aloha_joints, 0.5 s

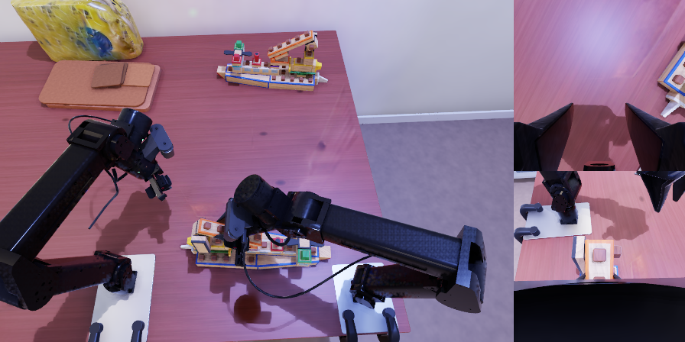R joints 67 75 59 -29 -15 -15, 97 52 177, 1 72 -69, 100 -2 0, 31. L joints -17 75 65 -69 11 40, 227 207 156, 14 -22 -96, -83 -55 1, 49. Camera -110 -43 851, 47 2 -88, 4 -100 0
[-0.289, 1.308, 1.135, -1.209, 0.198, 0.690, 0.56, 1.174, 1.312, 1.029, -0.513, -0.270, -0.258, 0.36]

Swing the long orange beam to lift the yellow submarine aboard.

[-0.289, 1.308, 1.135, -1.209, 0.198, 0.690, 0.57, 1.175, 1.321, 1.035, -0.524, -0.262, -0.262, 0.59]
